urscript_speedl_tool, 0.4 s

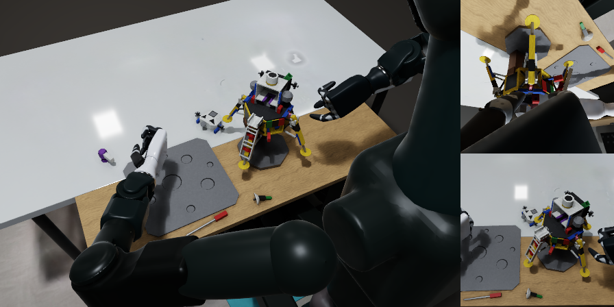R 209 664 672, -61 75 23, -39 -4 -92, 30, tips -30 56 214, -22 102 208, -28 67 143, -46 80 131, -69 89 130. L -233 777 668, -44 42 79, 83 -14 53, 29, tips 7 68 218, 1 117 214, 16 73 153, 34 84 140, 58 94 142. Camera 901, 0 78 63, 100 0 0

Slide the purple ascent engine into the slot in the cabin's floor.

speedl(in_tool([0.000, 0.000, 0.000, 0.00, 0.00, 0.00]), a=5) # right
rq_move(158) # right
set_thumb([0.000, 0.000, 0.000]) # right
set_index([0.000, 0.000, 0.000]) # right
set_middle([0.000, 0.000, 0.000]) # right
set_ring([0.000, 0.000, 0.000]) # right
set_little([0.000, 0.000, 0.000]) # right
speedl(in_tool([-0.023, -0.096, 0.056, 0.29, -0.01, -0.10]), a=5) # left
rq_move(186) # left
set_thumb([0.000, 0.000, 0.000]) # left
set_index([0.000, 0.000, 0.000]) # left
set_middle([0.000, 0.000, 0.000]) # left
set_ring([0.000, 0.000, 0.000]) # left
set_little([0.000, 0.000, 0.000]) # left
